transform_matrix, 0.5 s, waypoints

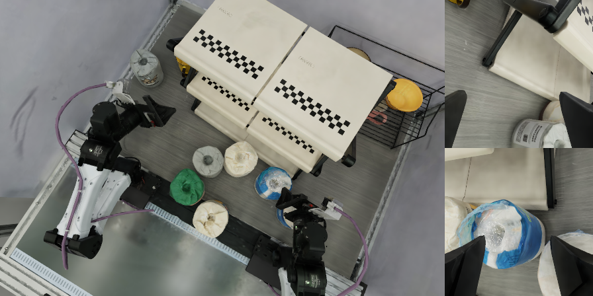R 197 -226 171, 85 22 -47, 2 -91 -41, 71. L 243 285 208, 92 -14 -37, 12 -79 59, 103. Camera 70 -35 988, 19 10 -98, 47 -88 0
right matrix: 0.519 0.015 0.855 0.197 -0.342 -0.913 0.224 -0.226 0.783 -0.408 -0.469 0.171; gripper: 0.071
left matrix: 0.377 0.122 0.918 0.243 0.591 -0.795 -0.137 0.285 0.713 0.594 -0.371 0.208; gripper: 0.103

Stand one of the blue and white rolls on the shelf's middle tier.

right matrix: 0.569 0.598 0.564 0.174 0.410 -0.801 0.435 -0.155 0.713 -0.016 -0.701 0.188; gripper: 0.070
